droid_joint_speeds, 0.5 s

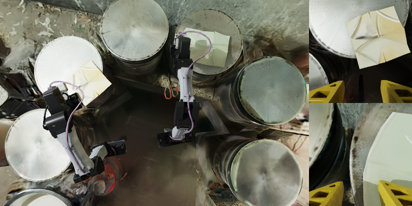R joints -11 110 82 -24 -3 -3, 494 -293 928, 62 -8 -78, -13 -99 0, 39. L joints 12 81 103 -86 0 -3, 280 259 1118, 42 9 -90, 25 -97 2, 39. Camera 132 -79 2111, 7 -3 -100, -17 -98 2

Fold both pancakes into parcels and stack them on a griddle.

[0.00, 0.03, -0.07, 0.10, -0.01, 0.00, 0.62, 0.00, 0.00, 0.00, 0.00, 0.00, 0.00, 0.58]
